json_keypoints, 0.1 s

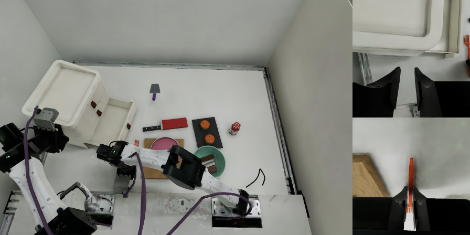R 174 148 13, 0 1 -100, 7 100 1, 7. L 211 389 206, 76 -13 -64, -16 -99 1, 25. Camera -89 -42 963, 47 0 -88, 3 -100 2
{"right": {"points": [174.4, 146.7, 132.7, 173.2, 134.4, 12.6, 175.1, 160.9, 12.8]}, "left": {"points": [120.8, 404.3, 283.5, 207.8, 366.7, 206.6, 215.1, 411.2, 206.2]}}

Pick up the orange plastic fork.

{"right": {"points": [171.3, 138.3, 169.4, 170.2, 126.1, 49.7, 171.6, 146.0, 49.3]}, "left": {"points": [120.6, 404.3, 283.4, 207.8, 366.5, 206.6, 215.2, 411.5, 206.4]}}
